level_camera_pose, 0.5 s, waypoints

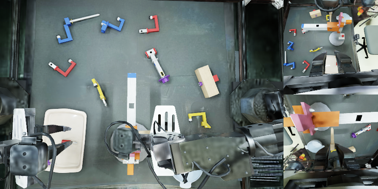R 77 506 -71, 0 100 1, 3 -1 100, 16. L -159 462 -71, 65 76 5, 4 3 -100, 25. Camera 699, 5 100 7, 100 -5 0
R519626232500600501503499600016 L460615232565576505504503400025

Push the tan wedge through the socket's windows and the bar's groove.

R519627232501600499504501600000 L460615232565576505504503400026
